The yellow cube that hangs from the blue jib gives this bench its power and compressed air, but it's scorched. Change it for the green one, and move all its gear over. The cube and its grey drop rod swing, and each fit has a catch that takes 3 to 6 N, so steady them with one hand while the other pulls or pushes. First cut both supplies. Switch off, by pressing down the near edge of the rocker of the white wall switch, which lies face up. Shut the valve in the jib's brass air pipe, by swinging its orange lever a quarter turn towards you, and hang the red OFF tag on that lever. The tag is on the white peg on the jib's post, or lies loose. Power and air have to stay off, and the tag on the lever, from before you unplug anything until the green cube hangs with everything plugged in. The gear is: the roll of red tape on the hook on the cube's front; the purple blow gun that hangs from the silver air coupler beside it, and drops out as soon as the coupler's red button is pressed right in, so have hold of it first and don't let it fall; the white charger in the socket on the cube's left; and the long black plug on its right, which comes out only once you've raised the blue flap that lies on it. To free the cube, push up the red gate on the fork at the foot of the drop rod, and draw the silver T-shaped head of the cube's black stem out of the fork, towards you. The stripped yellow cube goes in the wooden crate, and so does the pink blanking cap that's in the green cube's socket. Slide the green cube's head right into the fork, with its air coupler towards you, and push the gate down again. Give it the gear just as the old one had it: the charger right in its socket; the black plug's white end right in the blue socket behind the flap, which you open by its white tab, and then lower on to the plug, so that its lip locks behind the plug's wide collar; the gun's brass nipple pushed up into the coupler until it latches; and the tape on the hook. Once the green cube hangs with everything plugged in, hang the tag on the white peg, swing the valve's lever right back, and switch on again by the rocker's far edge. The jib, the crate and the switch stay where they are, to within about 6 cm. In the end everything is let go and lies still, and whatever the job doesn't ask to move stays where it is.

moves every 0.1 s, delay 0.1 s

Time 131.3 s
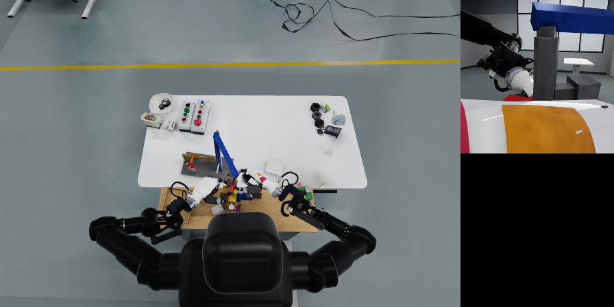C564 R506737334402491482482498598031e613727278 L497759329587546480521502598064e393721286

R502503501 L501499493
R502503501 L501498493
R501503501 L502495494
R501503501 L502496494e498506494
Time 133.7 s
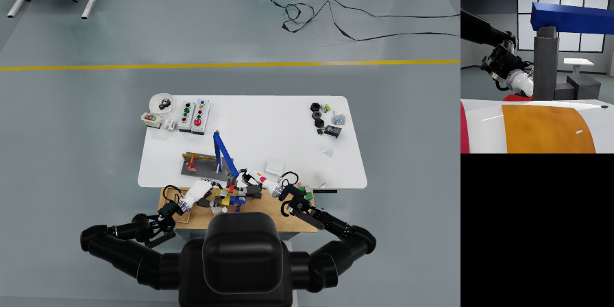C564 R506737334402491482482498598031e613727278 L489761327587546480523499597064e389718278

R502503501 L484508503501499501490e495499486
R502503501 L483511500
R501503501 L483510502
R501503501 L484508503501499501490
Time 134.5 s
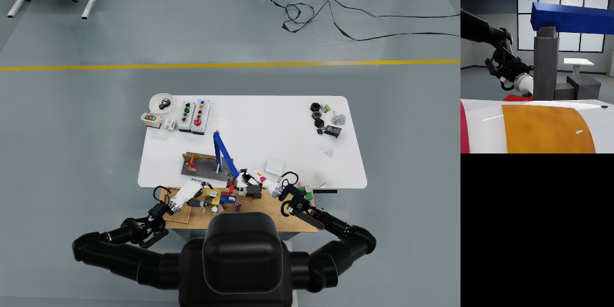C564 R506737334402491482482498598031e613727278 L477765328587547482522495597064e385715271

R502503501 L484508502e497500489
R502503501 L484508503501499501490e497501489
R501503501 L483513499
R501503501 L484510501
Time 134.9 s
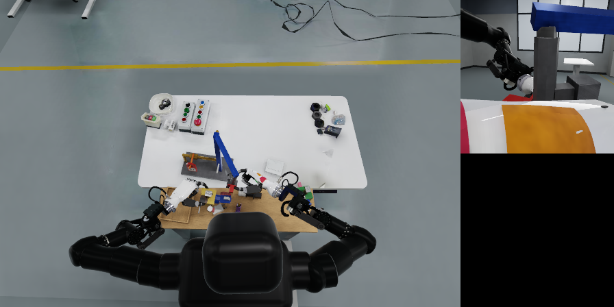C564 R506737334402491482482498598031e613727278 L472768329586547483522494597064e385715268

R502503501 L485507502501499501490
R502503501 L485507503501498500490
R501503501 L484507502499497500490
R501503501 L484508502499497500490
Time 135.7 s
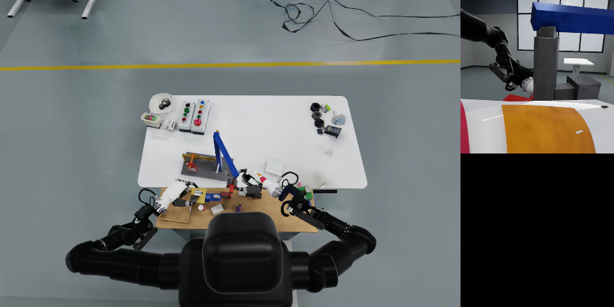C564 R506737334402491482482498598031e613727278 L461772331588546488517494598064e384714263

R502503501 L485506503499496499490
R502503501 L485507502499496499490
R501503501 L485507502499496499490
R501503501 L484507503498496500490
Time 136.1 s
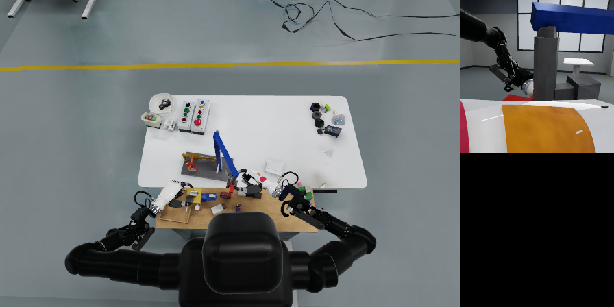C564 R506737334402491482482498598031e613727278 L455774332590543492512494599064e384715262

R502503501 L484506503498496499490e500504491
R502503501 L484506502499496499490e500506490
R501503501 L486513496497496499490
R501503501 L486510499497496499490
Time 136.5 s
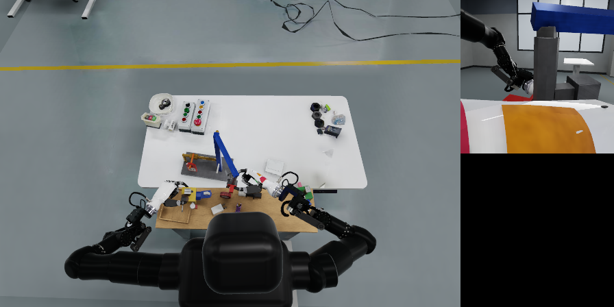C564 R506737334402491482482498598031e613727278 L449776333591542496506495600064e384715259

R502503501 L486507503498496499490
R502503501 L485507502499496499490
R501503501 L485507502499496498490
R501503501 L485507502498496498490
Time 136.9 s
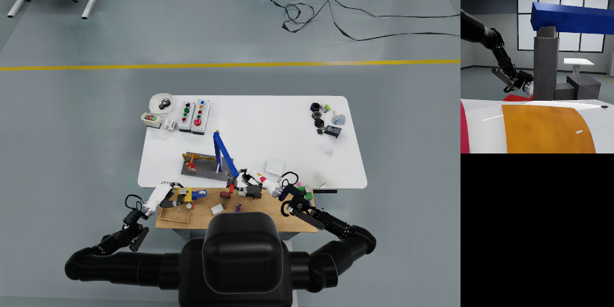C564 R506737334402491482482498598031e613727278 L445778334592540500501496600064e384716258

R502503501 L487507502498496499490e501507491
R502503501 L488506501499497499490e501507490
R501503501 L491510495497498499490
R501503501 L492507498498498499490
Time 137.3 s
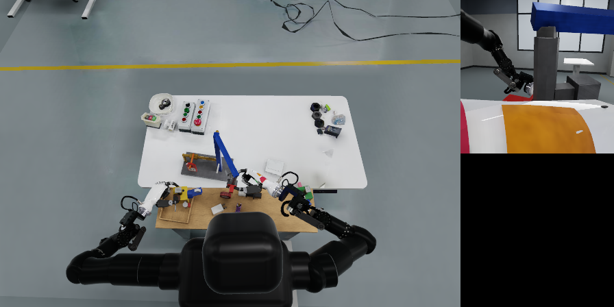C564 R506737334402491482482498598031e613727278 L439780334592538504497498600064e384718256

R502503501 L492504502499497499490
R502503501 L491505501499497500490
R502503501 L491504501499498499490
R502503501 L492504501e502506493
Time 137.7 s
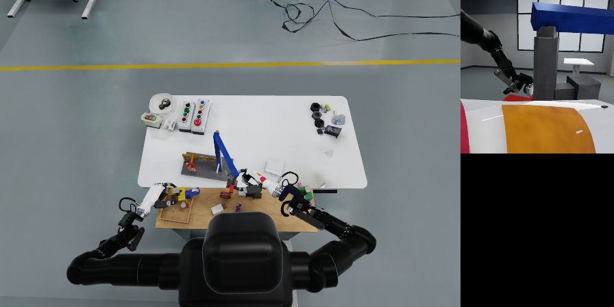C564 R506737334402491482482498598031e613727278 L436781335593537507494498600064e384719255

R501503501 L493504501499498500490e502507492
R501503501 L494507497497497499490
R502503501 L495506497
R502503501 L495503500
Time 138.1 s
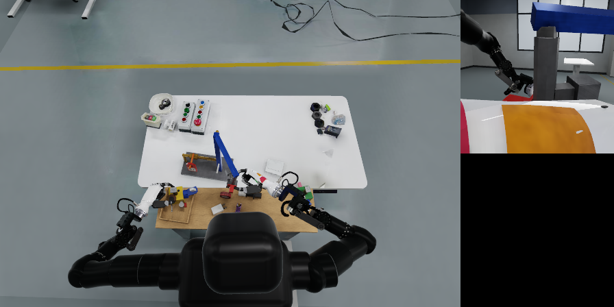C564 R506737334402491482482498598031e613727278 L434782336593536508491500600064e385721253

R501503501 L495503501499499499490
R501503501 L495503501
R502503501 L495502500500498500490
R502503501 L495502500e502505494
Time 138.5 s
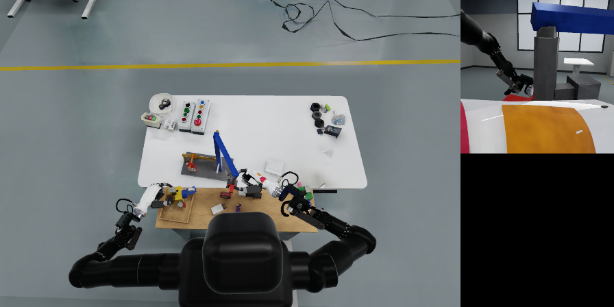C564 R506737334402491482482498598031e613727278 L433783336593536509490500600064e385721253

R501503501 L495503500e502506493
R501503501 L496506497498498499490
R502503501 L496504499
R502503501 L496502501499499499490
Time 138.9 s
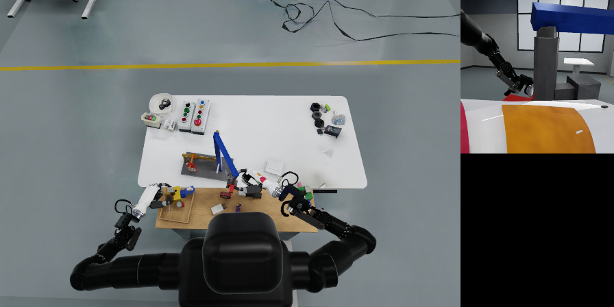C564 R506737334402491482482498598031e613727278 L431783336593535511488500599064e385723251

R501503501 L495503501
R501503501 L496502501499499499490
R502503501 L497501501
R502503501
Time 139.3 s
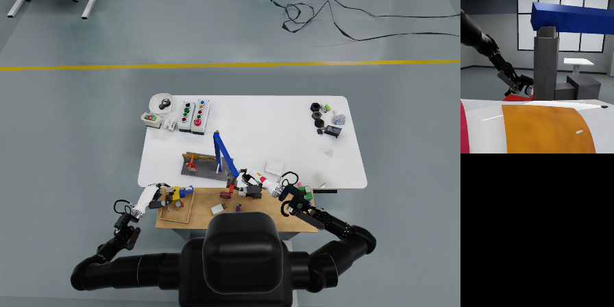C564 R506737334402491482482498598031e613727278 L430784336593534511487501599064e386723251

R501503501
R501503501
R502503501
R502503501
R501503501
R502503501
R502503501 L501504500
R501503501 L502509500500499500490
R501503501 L502512500
R502503501 L500513500
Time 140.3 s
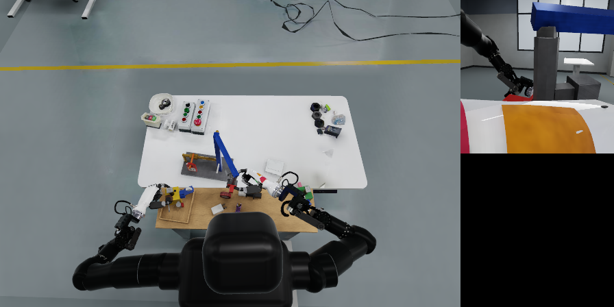C564 R506737334402491482482498598031e613727278 L430787336593534512486502599064e386726252

R502503501 L500513501
R501503501 L501513500
R501503501 L502510500e506513497
R502503501 L501507500e506511496
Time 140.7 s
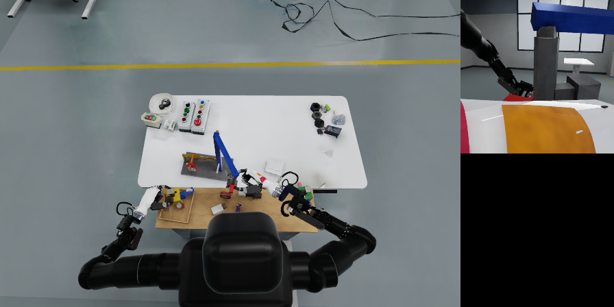C564 R506737334402491482482498598031e613727278 L429791337593535512487500599064e388730252

R502503501 L501505498500500499522
R502503501 L501503498500500499522
R502503501 L500501500500500500512
R501503501
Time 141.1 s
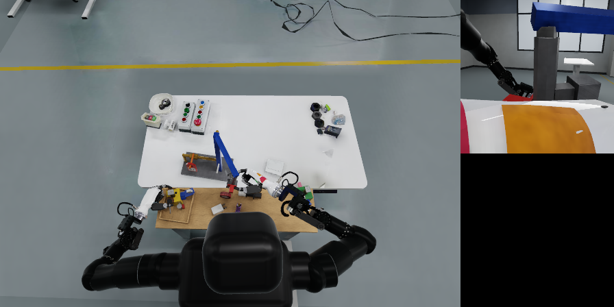C564 R506737334402491482482498598031e613727278 L430792336593533513487500599077e389732251

R501503501
R502503501
R502503501
R501503501 L490492498
R501503501 L481483497
R502503501 L477479497
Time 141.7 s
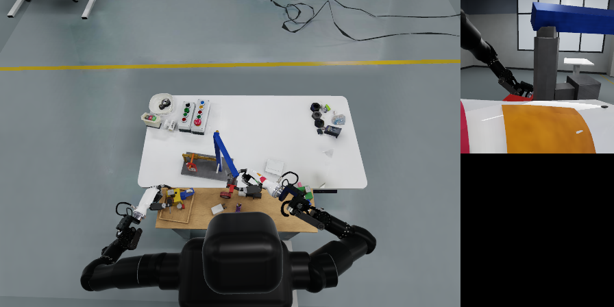C564 R506737334402491482482498598031e613727278 L426789336593533513486500599077e388729250

R502503501 L477480495
R501503501 L486488496
R501503501 L496498498
R502503501
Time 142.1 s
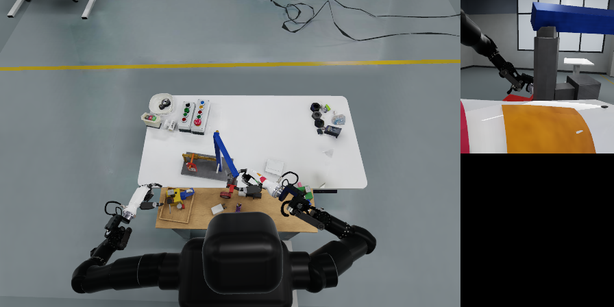C564 R506737334402491482482498598031e613727278 L420784335593534513486501599077e386723249

R502503501
R501503501
R502503501
R502503501
R501503501
R501503501
R503503501499500499514
R505503501499500499507
R506503502500500499520
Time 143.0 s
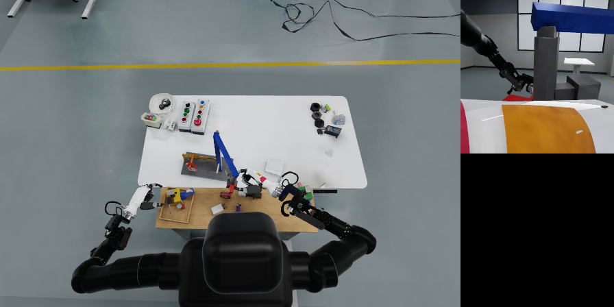C564 R506738333402492481482499598032e613727277 L420784335593534512487501599077e386723249

R507500504500501500520
R516500505500501500510
R525501506
R533508506501505497500
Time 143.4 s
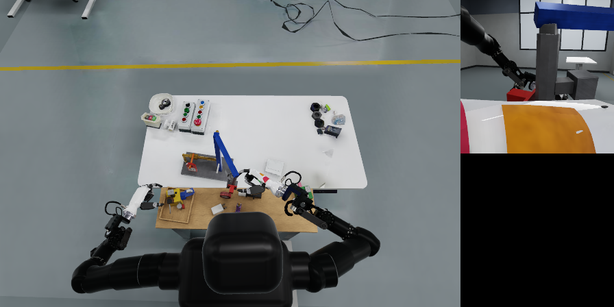C564 R511738334402492481481499598046e616724274 L420784335593534512487501599077e386723249

R536512505501509494500
R536513502500510493500
R535512501500510494500
R535512501500510493500
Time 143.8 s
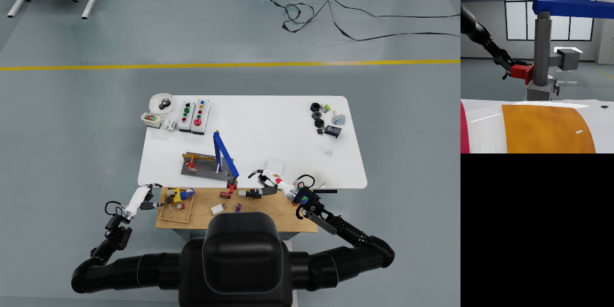C564 R525743335400500494494499600046e622717265 L420784335593534512487501599077e386723249

R535512501500509493500
R535512501501509493496
R536513501501509493500
R535513500500509493500
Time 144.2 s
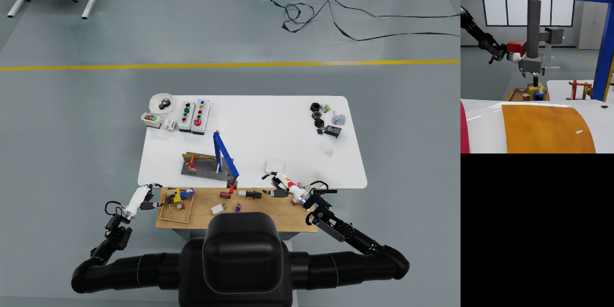C564 R540748335401510506506499600046e625708258 L420784335593534512487501599077e386723249

R535513501500509493500
R535512500500509493500
R535512501500509493500
R535512500500509493500
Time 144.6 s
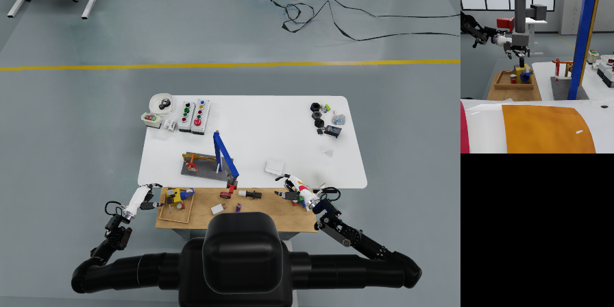C564 R553754336404519519519498598046e626699253 L420784335593534512487501599077e386723249

R536513501501510493500
R535513501501509492500
R535513500500509493500
R535512500500509493500
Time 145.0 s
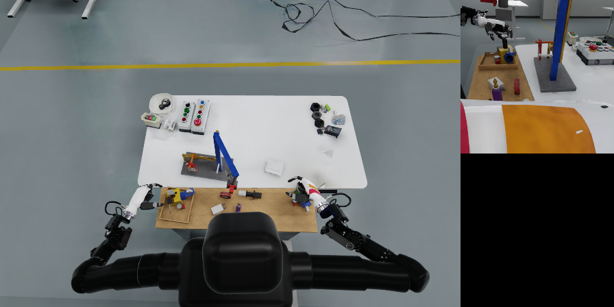C564 R567758336409528531531494595046e626694251 L420784335593534512487501599077e386723249

R535513500500509493500
R535513500500509493495
R535513500500509493495
R535512500500509493500
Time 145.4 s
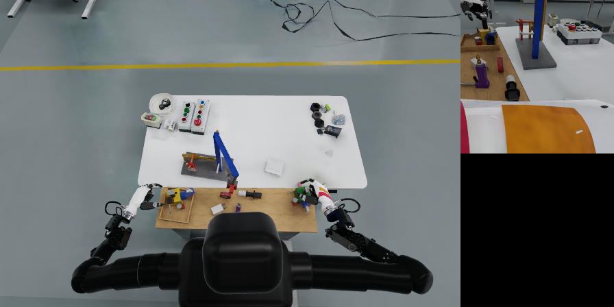C564 R581764336417536543542491590042e626692249 L420784335593534512487501599077e386723249

R533516500499508494500e500509492
R530519500498506496500e500515490
R527519500498506498500
R516510501499503499500
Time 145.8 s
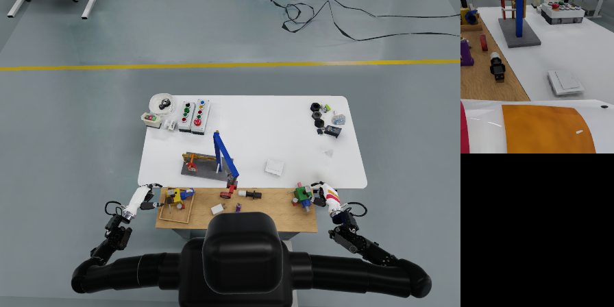C564 R594771336424543549550490586042e626694247 L420784335593534512487501599077e386723249

R509510501498501501500
R508514501497500502500
R508513502498500502500
R507510503499500502500e499514495
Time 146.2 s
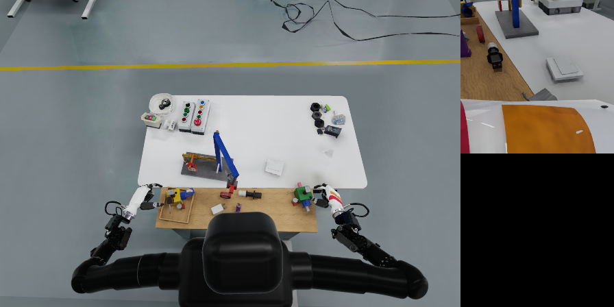C564 R597777336423543547550495586042e626698246 L420784335593534512487501599077e386723249

R505508502499500502500e499512495
R505506502
R505505502499500501500
R504505502
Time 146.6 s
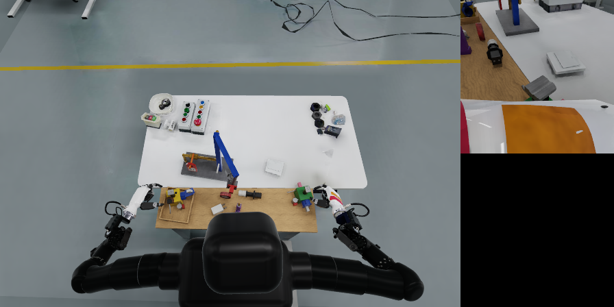C564 R598780336422542546550498586042e626702245 L420784335593534512487501599077e386723249

R504505502500500501500
R504505502499500501500
R504502502
R502499502
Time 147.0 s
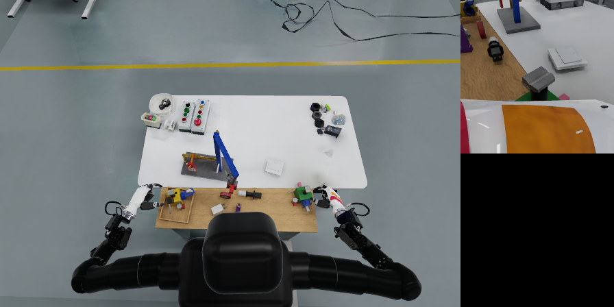C564 R599783336421542545550501587042e625704246 L420784335593534512487501599077e386723249

R501498502
R501498502
R501498502
R501498501
R501499501
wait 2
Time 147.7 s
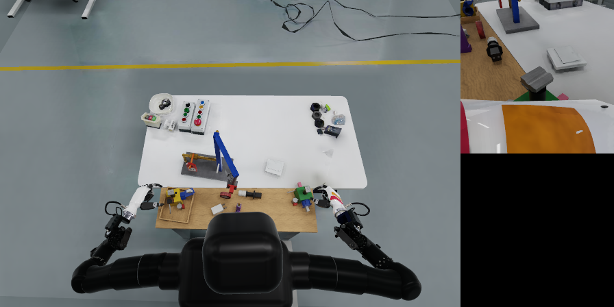C564 R599782336421542545550501587042e625705246 L420784335593534512487501599077e386723249

R495503504
R491506507
R489507507
R494504504
R495503503
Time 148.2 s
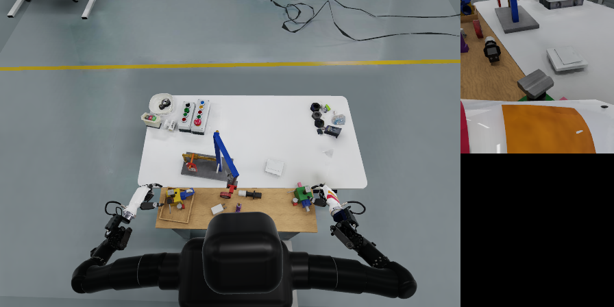C564 R596784339421542545550500587042e625708247 L420784335593534512487501599077e386723249

R495504503
R494504503
R495504504
R495504504
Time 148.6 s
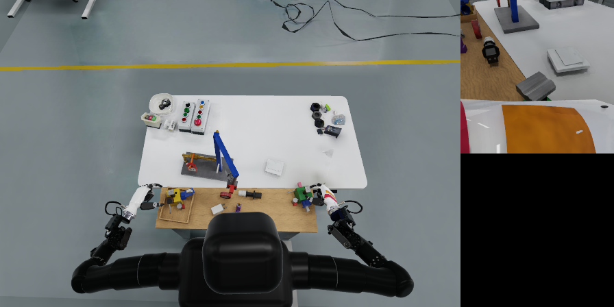C564 R594786340421542545550500587042e624711247 L420784335593534512487501599077e386723249

R494504503
R496503502
R499502501500500500468
R500501500500500500468
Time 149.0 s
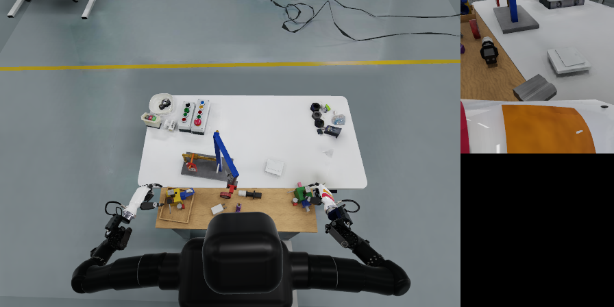C564 R592787341421542545550500587019e624713248 L420784335593534512487501599077e386723249

R500501500500500500493
R500501500500500500492
R500501499500500500492
hold
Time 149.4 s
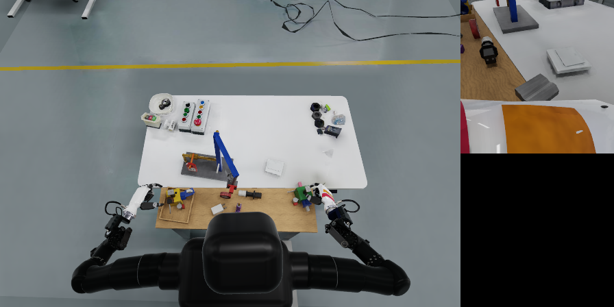C564 R592787341421542545550500587019e624712248 L420784335593534512487501599077e386723249

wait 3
R497487499
R495473499500498500490
R482472501502491499490
R472480500501487499490
R472486499501489500490
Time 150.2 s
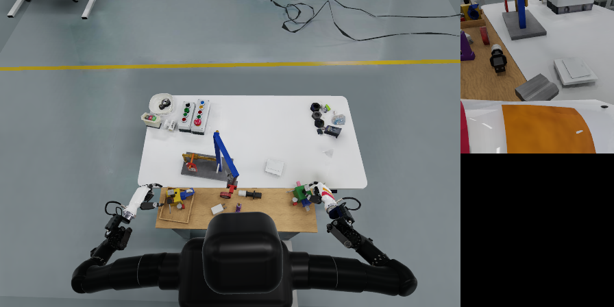C564 R586779339417542537541501591019e625707249 L420784335593534512487501599077e386723249

R473484501502488500490
R469484499501486500490
R473484501501489500490
R473485500501489500490
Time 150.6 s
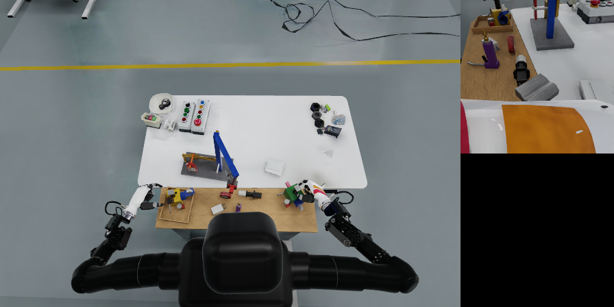C564 R574774338412542523526501597019e626705251 L420784335593534512487501599077e386723249

R469484499501486500490
R472485500501488501490
R472484501502489501490
R468484500502487500490
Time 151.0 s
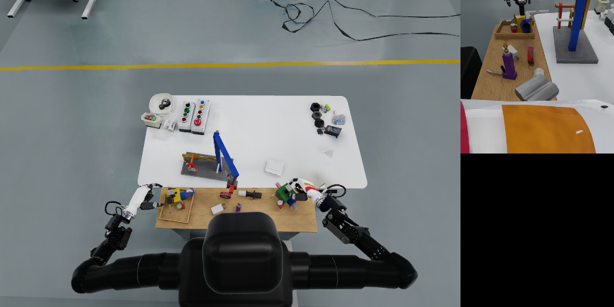C564 R564770337410542507509501600020e625706254 L420784335593534512487501599077e386723249

R471485501502488501490
R471484501501488501490
R468483499501487500490
R472484500502489501490
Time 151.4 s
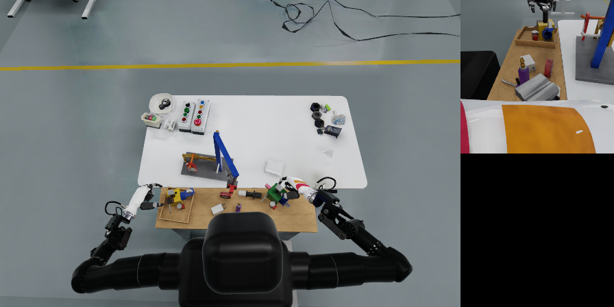C564 R553766336410543493493502600020e625709258 L420784335593534512487501599077e386723249

R471484500502488501490
R468484500501487501490
R472484501502489501490
R472484500502489501490
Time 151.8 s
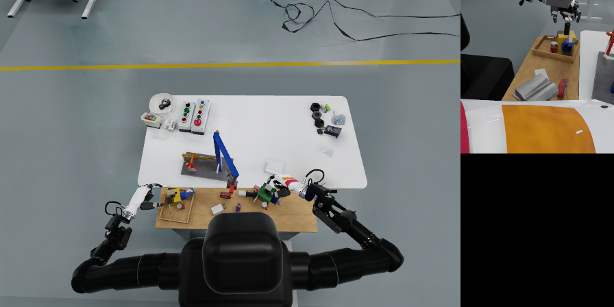C564 R540760334412542476474501596020e622713267 L420784335593534512487501599077e386723249

R471485500501488500490
R472485500501489501490
R484489501501494501490
R487492501501495501490
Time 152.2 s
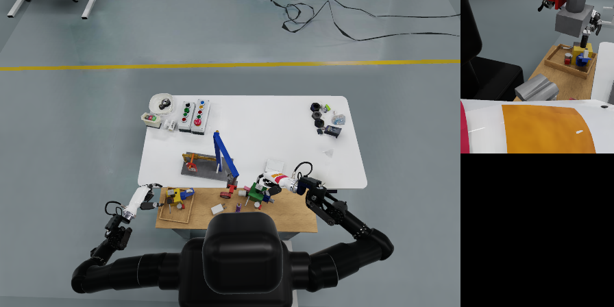C564 R530756333417542464461501592020e619716274 L420784335593534512487501599077e386723249

R486492501501494500490
R485491500501494501490
R488492500501496501490
R491494500501496501490
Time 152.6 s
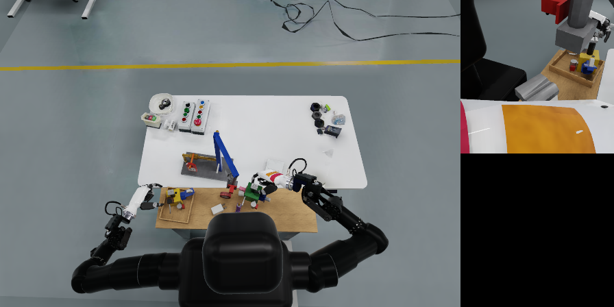C564 R526754333419542458454501589020e617717278 L420784335593534512487501599077e386723249

R492494500501496501490
R492494501
R492494500500497500490
R492494500500496500490
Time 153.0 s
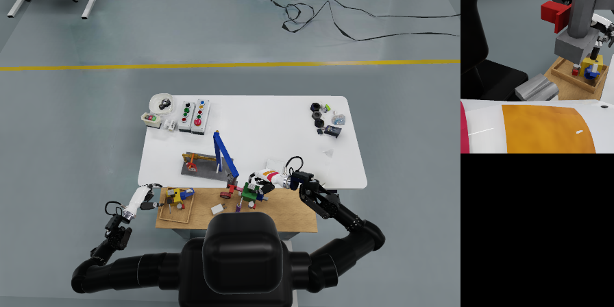C564 R523753333421542454450501587020e616718281 L420784335593534512487501599077e386723249

R494495501
R497496501
R498497500
R499497500
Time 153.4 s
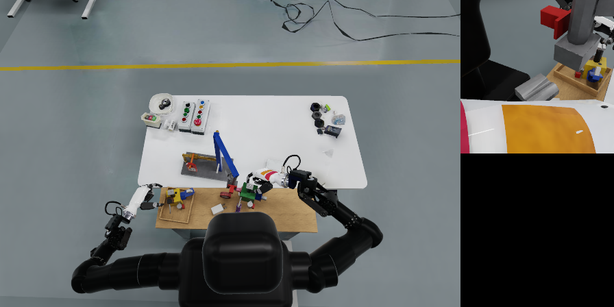C564 R522753333422542453449501586020e615718283 L420784335593534512487501599077e386723249

R499497500
R498497500
R499497500
hold
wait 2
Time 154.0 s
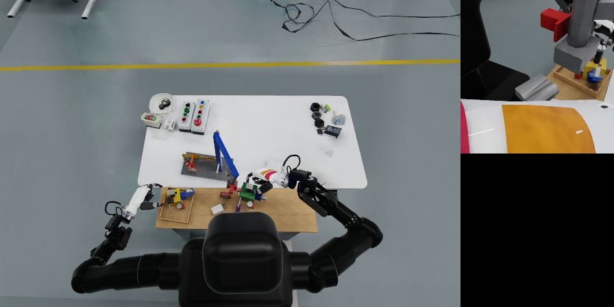C564 R521752333422542453448501586020e615718283 L420784335593534512487501599077e385722249

hold
L516485495500497498500
L532471490501495496500
L539467483501496496500
L537468483501496496500
L538468484501496495500e499487487
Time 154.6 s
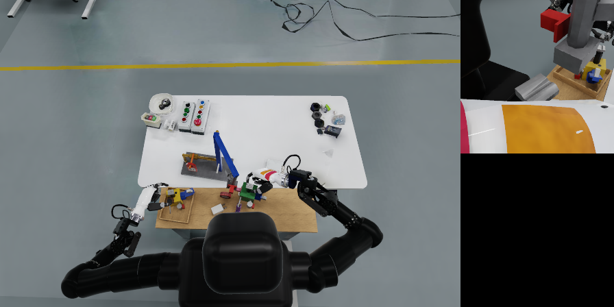C564 R521752333422542453448500586020e615718283 L435770332594528521479498598077e384716246

L538468485501495495500e501494485
L528483487499497495500
L517492494499500497500
L512495498500500498500
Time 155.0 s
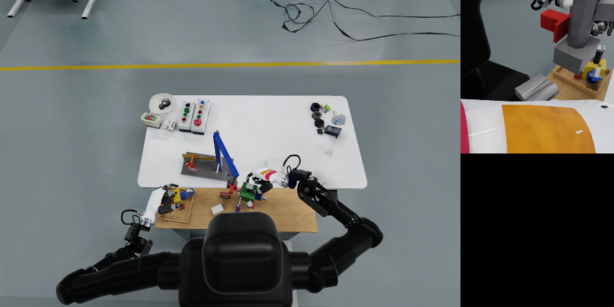C564 R521752333422542453448500586020e615718283 L447762328594523524475499597077e384714242

L513493499e506515486
L513493499501500498500e508519482
L513498495498500496500
L510497498499500497500
